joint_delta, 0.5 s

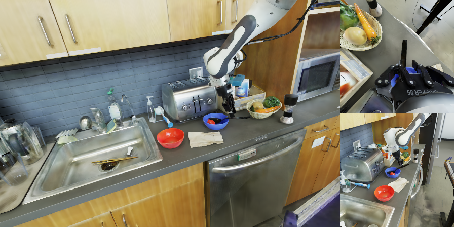R joints -3 31 5 -108 -15 119 -23, 547 -19 83, -30 -18 -94, -56 83 2, 40. Camera -24 598 493, 83 -37 -42, -46 -88 -12

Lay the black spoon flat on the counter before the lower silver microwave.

R501518491479479550505460
